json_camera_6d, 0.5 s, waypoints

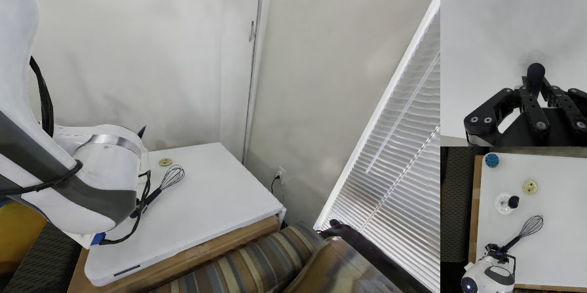R -261 199 479, 9 62 78, -91 -26 31, 23. Camera 440, 5 -89 -45
{"arm": {"position": [-0.261, 0.199, 0.479], "rotation": [-0.401, 0.738, -0.543, -0.912, -0.265, 0.314], "gripper": 0.023}}

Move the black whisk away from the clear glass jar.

{"arm": {"position": [-0.259, 0.215, 0.469], "rotation": [-0.418, 0.732, -0.538, -0.904, -0.277, 0.325], "gripper": 0.000}}
